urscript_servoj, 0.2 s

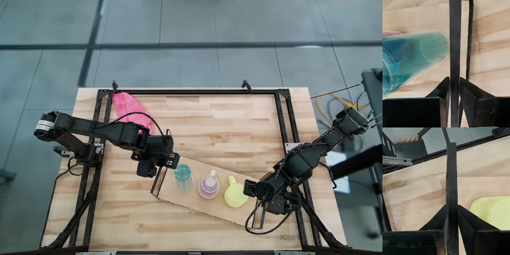R joints 37 78 66 -57 -16 -34, -210 -246 176, -42 13 -90, 30 96 0, 10. L joints -9 89 77 -59 3 99, -55 123 177, -9 -33 -94, 29 89 -34, 10. Camera -303 13 1038, 42 0 -91, 0 -100 0
servoj([0.6441, 1.3620, 1.1469, -1.0008, -0.2741, -0.5966]) # right
rq_move(224) # right
servoj([-0.1540, 1.5557, 1.3397, -1.0309, 0.0572, 1.7329]) # left
rq_move(223) # left

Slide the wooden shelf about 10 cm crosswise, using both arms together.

servoj([0.6460, 1.3608, 1.1269, -0.9651, -0.2850, -0.5909]) # right
rq_move(255) # right
servoj([-0.1601, 1.5469, 1.3154, -1.0085, 0.0606, 1.7277]) # left
rq_move(255) # left
